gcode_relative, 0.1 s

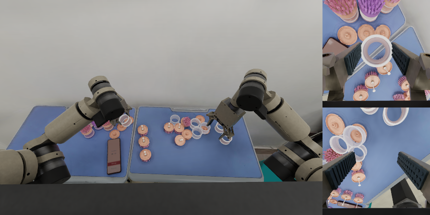R 403 -242 109, -1 10 -100, -85 -53 -5, 69. L 477 175 103, 25 -1 -97, 73 -66 19, 48. Base. Head 0 53. Camera 78 0 721, 60 -1 -80, -1 -100 0

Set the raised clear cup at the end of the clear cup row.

T1 G91 G1 X0.3 Y5.3 Z1.5 A1.3 B1.1 C-1.3 S69.5
T2 G91 G1 X-1.6 Y-4.8 Z1.3 A-2.5 B-0.5 C-0.4 S33.0
